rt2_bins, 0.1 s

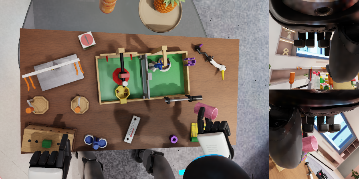R 209 -184 299, 85 -13 -51, -46 -66 -59, 40, tips -30 -69 206, -29 -125 216, -11 -72 124, 12 -75 124, 33 -86 130. L 141 257 346, 83 -25 -49, 51 1 86, 30, tips 3 80 199, 4 127 207, 10 76 122, 32 81 120, 54 87 122. Camera 314 189 1016, -4 -18 -98, 3 -98 18

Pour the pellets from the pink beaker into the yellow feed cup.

0 129 117 125 119 130 126 255 128 128 128 128 128 128 128 128 128 128 128 128 128 128 128 128 128 128 128 128 128 182 128 128 128 128 128 128 128 128 128 128 128 128 128 128 128
